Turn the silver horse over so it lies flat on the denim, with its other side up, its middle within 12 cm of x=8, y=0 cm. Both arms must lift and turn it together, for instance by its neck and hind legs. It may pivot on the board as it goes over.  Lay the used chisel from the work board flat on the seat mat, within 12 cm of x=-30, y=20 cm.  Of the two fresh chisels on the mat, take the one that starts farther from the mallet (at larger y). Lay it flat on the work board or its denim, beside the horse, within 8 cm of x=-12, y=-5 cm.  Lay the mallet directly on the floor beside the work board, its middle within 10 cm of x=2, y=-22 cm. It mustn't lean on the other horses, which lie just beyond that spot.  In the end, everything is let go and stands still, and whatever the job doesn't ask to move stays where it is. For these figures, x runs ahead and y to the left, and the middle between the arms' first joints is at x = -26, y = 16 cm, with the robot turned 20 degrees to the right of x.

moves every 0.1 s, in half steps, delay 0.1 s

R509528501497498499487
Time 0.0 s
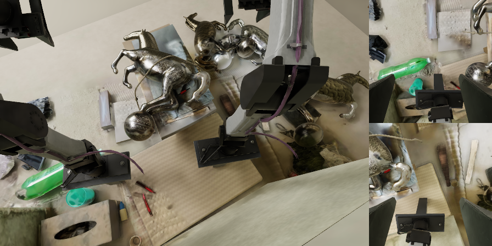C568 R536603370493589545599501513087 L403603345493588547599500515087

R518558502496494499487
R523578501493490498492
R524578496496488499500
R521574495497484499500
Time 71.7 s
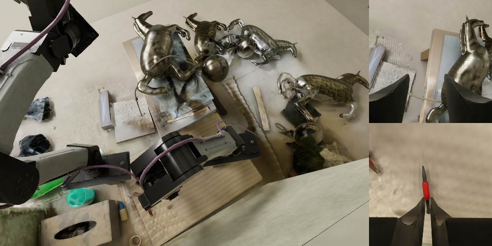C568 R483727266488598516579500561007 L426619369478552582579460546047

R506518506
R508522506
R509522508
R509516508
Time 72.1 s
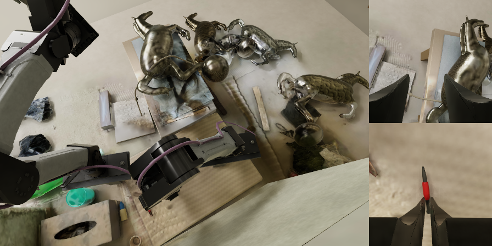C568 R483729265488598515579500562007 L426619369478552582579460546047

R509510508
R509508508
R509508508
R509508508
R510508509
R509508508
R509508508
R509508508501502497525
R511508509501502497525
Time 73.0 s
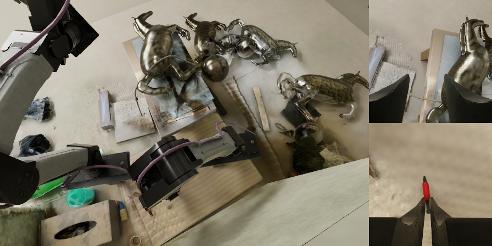C568 R483730265488598515578500562012 L426619369478552582579460546047

R509506508501502497519
R509504508
R509504508
R506504506
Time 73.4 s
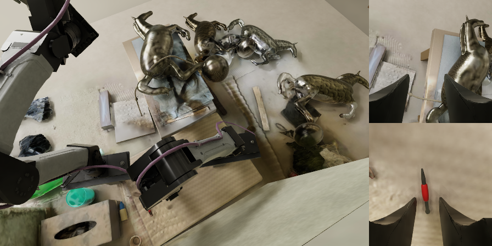C568 R483730265488598515578500563031 L426619369478552582579460546047

R509504508
R504464507501508497500
R504426505499512498500
R470426487496518499500
R432448466491524505500
R429476465491524505500
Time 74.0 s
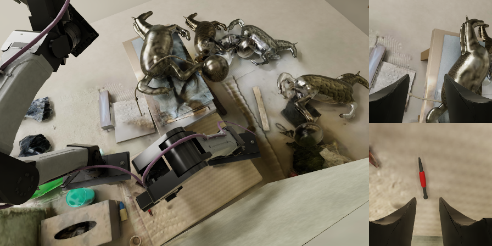C568 R481722264492598516580497559031 L426619369478552582579460546047

R428488467492526503500
R438498472495526497500
R443506475497526497500
R464506487497520499500
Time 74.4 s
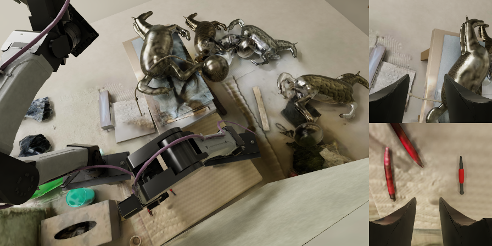C568 R468720257492599514586500551031 L426619369478552582579460546047

R472506492497520499500
R475504496499518496500
R473506494499518496500
R475504496499516496500
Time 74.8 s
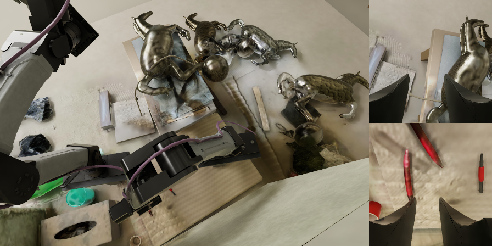C568 R463720254493599513589500546031 L426619369478552582579460546047

R481504500499514496500
R484504503499512498500
R486506503499512498500
R488506502501512497500
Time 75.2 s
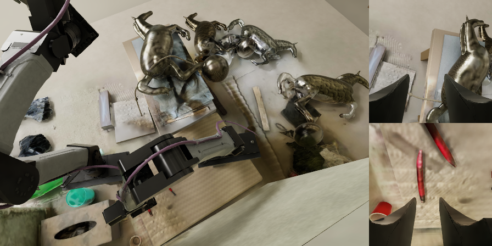C568 R460720252494599512590500543031 L426619369478552582579460546047

R488506502501512496500
R491504505501510497500
R494504508499510498500
R499504511501508497500
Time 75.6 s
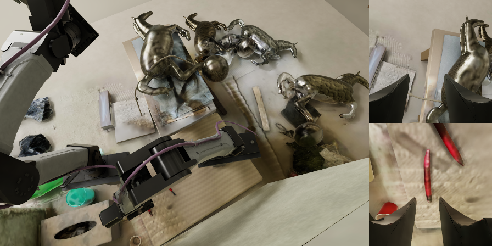C568 R458721251495599512591500542031 L426619369478552582579460546047

R502504512501508497500
R502504512501508497500
R502504512501506497500
R502504512501506497500
R502504512501506497500
R502504512501506497500
R502504512501506497500
R502504512501506497500
R503504509501506497500
R502504506
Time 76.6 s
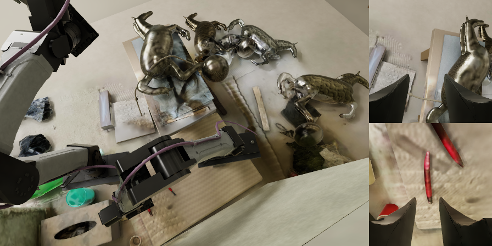C568 R458721252495599512592499540031 L426619369478553582579460546047

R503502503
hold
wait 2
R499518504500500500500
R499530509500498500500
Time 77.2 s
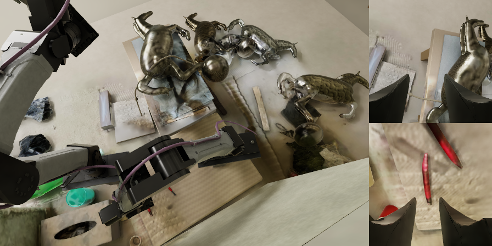C568 R458721252496599513592499539031 L426619369478553582579460546047

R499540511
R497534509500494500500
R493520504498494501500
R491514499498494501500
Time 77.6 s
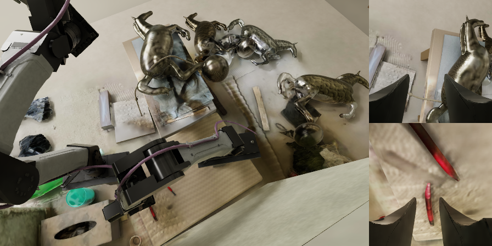C568 R459727254498599514592497538031 L426619369478553582579460546047

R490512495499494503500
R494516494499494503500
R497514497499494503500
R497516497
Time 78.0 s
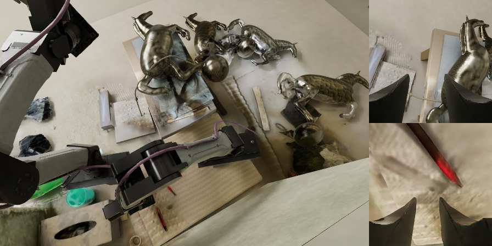C568 R458730254498599513592497538031 L426619369478553582579460546047

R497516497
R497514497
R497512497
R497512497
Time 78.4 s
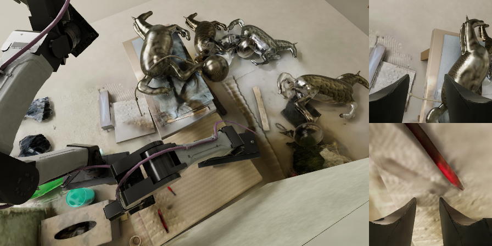C568 R458731254497599513592497539031 L426619369478553582579460546047

R497512497
R497510497
R497510497
R497510497
R497510497
R497510497
R500480494
R504452492
R524446471499494503500
R540444451497492505500
R530456452497494505500
R536466450497494505500
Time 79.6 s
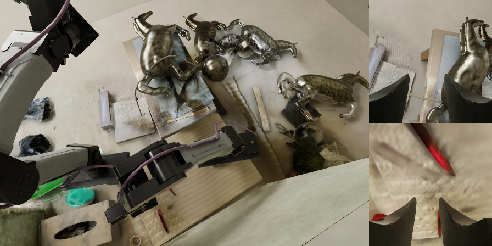C568 R464726250498599514591496542031 L426619369478553582579460546047

R534472457
R536470456497498505500
R523472461496498506500
R516472467496500506500
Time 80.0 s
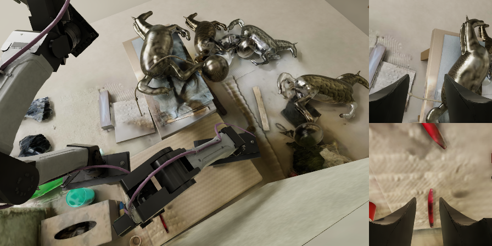C568 R469725245498599514590496543031 L426619369478553582579460546047

R518472471496500506500
R520472470497498505500
R518472471496496506500
R514474474496498506500
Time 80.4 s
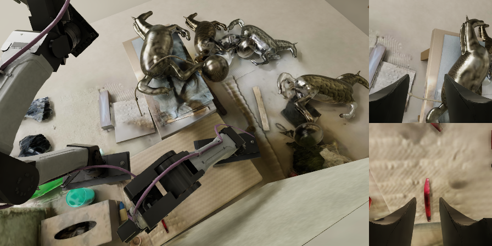C568 R472725243498599514590496542031 L426619369478553582579460546047

R513474475496498506500
R512476473496498506500
R512474473495496504500
R509474478495498504500
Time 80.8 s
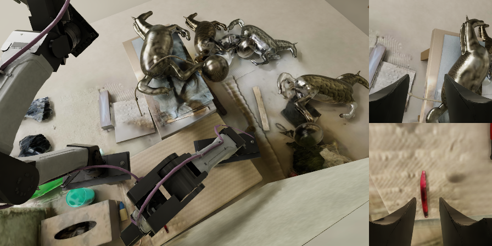C568 R474724241497599514590496543031 L426619369478553582579460546047

R504474482495498504500
R503476484497498505500
R504476486497496505500
R502476487497496505500
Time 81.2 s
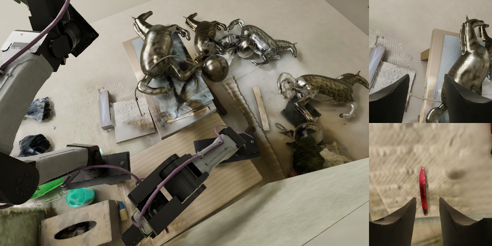C568 R475724240498599514591496542031 L426619369478553582579460546047

R500476487497496505500
R500476487497496505500
R500476487497496505500
R500476487496496506500
R500476487496496506500
R499480490
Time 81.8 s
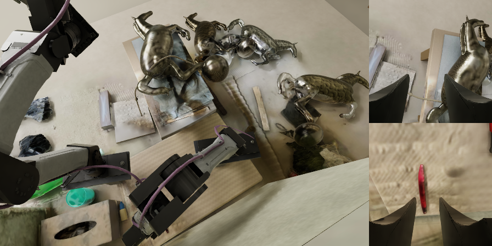C568 R475723239497599513590497543031 L426619369478553582579460546047

R499486492
R500488494
R497490492
R498492494
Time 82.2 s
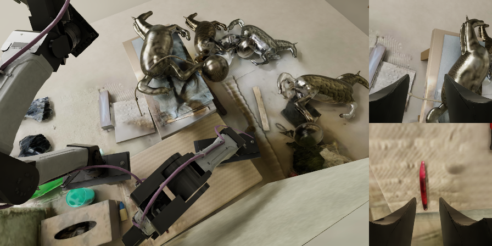C568 R475722239497599513590497543031 L426619369478553582579460546047

R500492494
R500492494
R498492494
R498492494
R498492494
R498492494
R498492494
R499492496
R499496498
hold
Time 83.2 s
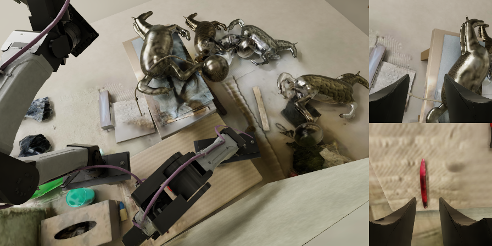C568 R475721239496599512590498543031 L426619369478553582579460546047

hold
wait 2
R494516496500502500500
R492528494
R491538492
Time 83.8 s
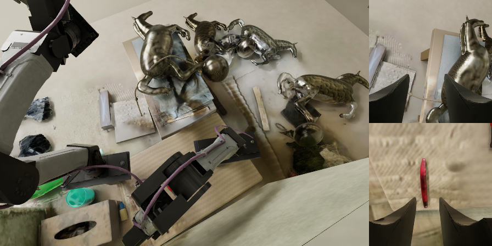C568 R475721238495599512590499543031 L426619369478553582579460546047

R494544494503504497500
R501546502505504496500
R503542503
R503540503
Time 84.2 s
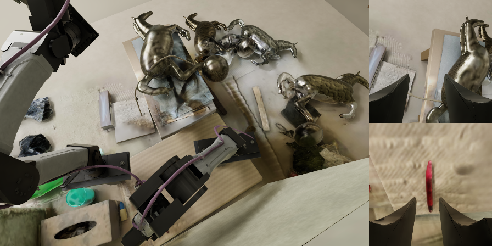C568 R474725237495599512590500543031 L426619369478553582579460546047

R501536502
R501538504
R501538504
R504536505
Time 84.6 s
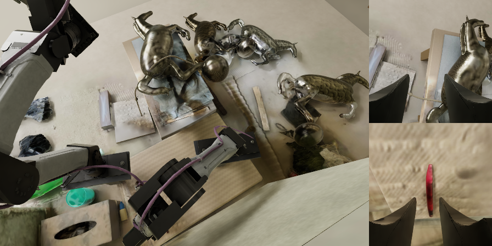C568 R474727237495599511591500542031 L426619369478553582579460546047

R504530505
R501524504
R501522504
R501524504
R503524503
R503524503
R504524505
R502524506
R502524506
R502524506
R502524506
R502524506
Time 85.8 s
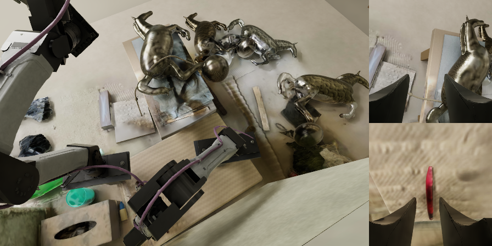C568 R474729237495599512591499542031 L426619369478553582579460546047

R504518507
R501510504
R501506502
R501506502
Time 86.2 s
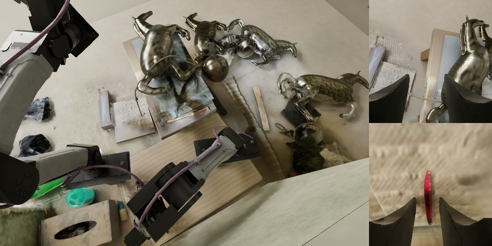C568 R474730237496599513591498542031 L426619369478553582579460546047

R501506502
R499506503
R499506503
R501506502
R501506502
R501506502
R501506502
R501506502
R499504503500500500469
R499504503500502500469
R504504507501500497486
R507504508503500497491
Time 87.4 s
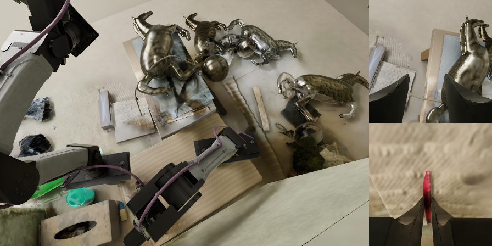C568 R473731236495599512591500542010 L426619369478553582579460546047

R508458512501500497491
R509414514501500497491
R519376532502502499491
R513354532498506507491
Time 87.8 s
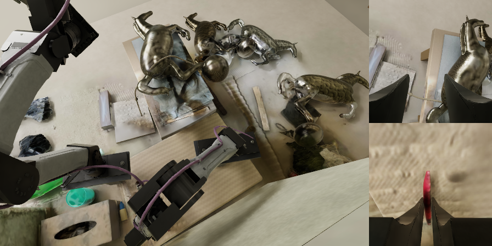C568 R477723240499599515591495542010 L426619369478553582579460546047

R519354544499508509491
R529368560501510508491
R536376568503510508491
R535378573504512507491
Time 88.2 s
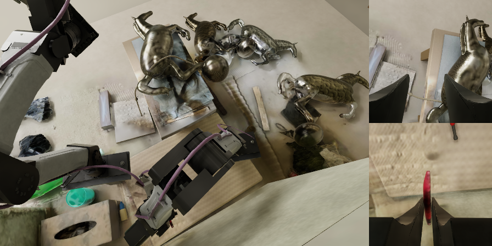C568 R483701247497599517592496539010 L426619369478553582579460546047

R531380574503512508491
R530384576503512508491
R528394590503520508491
R525404599502526506491
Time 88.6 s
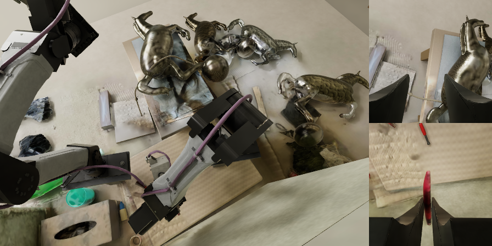C568 R488684258497598519594496534010 L426619369478553582579460546047

R519426599502530506491
R514444590499528504491
R512456587501528502491
R513472563501518502491
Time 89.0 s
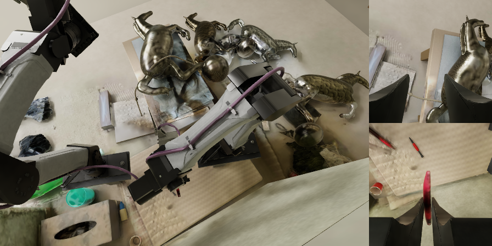C568 R490670274499598520599498514010 L426619369478553582579460546047

R515474563501516502491
R520470571501518497491
R520464584501522497491
R514472561500512500491
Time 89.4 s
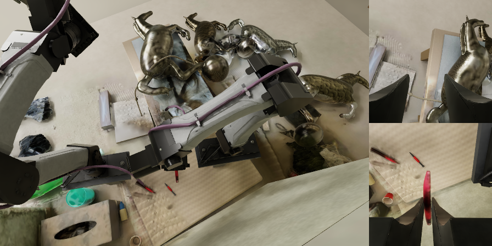C568 R492665285503598520600498500010 L426619369478553582579460546047

R511470558501510502491
R513464565501514502491
R512454578501520504491
R502460556500512506491
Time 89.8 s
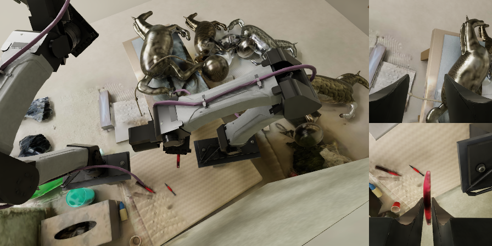C568 R494661296507598520599496487010 L426619369478553582579460546047

R506464557502510506491
R514466567501514502491
R519460580501520504491
R513466557502510506491
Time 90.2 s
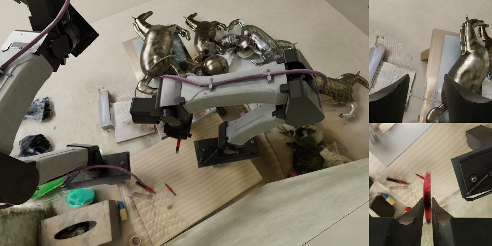C568 R495657305509598519597496475010 L426619369478553582579460546047

R521476556501510504491
R531482566499516504491
R535482573499520504491
R537486572497520505491
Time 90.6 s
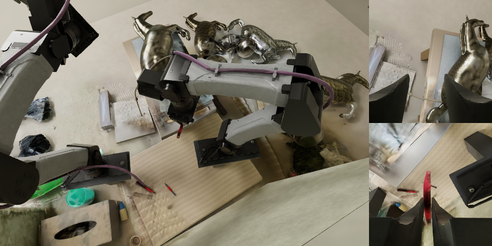C568 R499655317512598517591496460010 L426619369478553582579460546047

R539492571498520507491
R539496571498520507491
R540500569496518506491
R539506567494518506491
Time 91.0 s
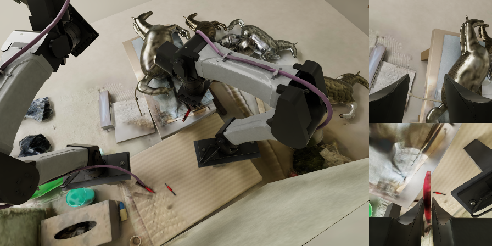C568 R505655329513598515583497445010 L426619369478553582579460546047

R535506566494518506491
R523520562496518508491
R512536559498520507491
R509540546497518505491
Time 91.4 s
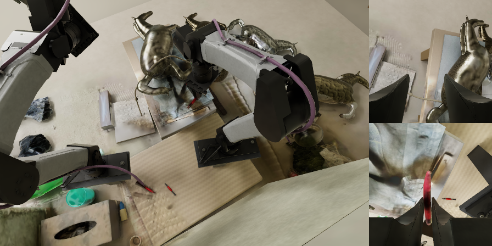C568 R511659342514598511574497433010 L426619369478553582579460546047

R502546525495514504491
R495546510497510503491
R494548500494510502491
R496544493494510502491
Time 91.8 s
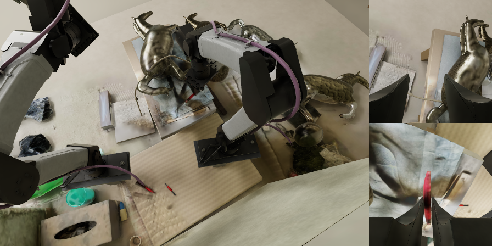C568 R510667349514598511568499427010 L426619369478553582579460546047

R497536492494508502491
R499528490494508502491
R497524491496506501491
R499520490497504503491
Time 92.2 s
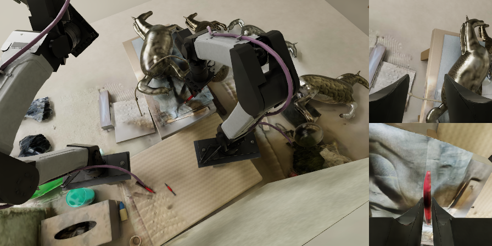C568 R509672350514599510565498424010 L426619369478553582579460546047

R500520487
R501520485
R502522482
R502518482
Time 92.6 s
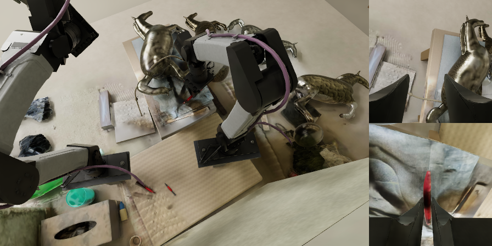C568 R509675351514599510565499424010 L426619369478553582579460546047

R502512482
R501508485
R501506485
R501506485
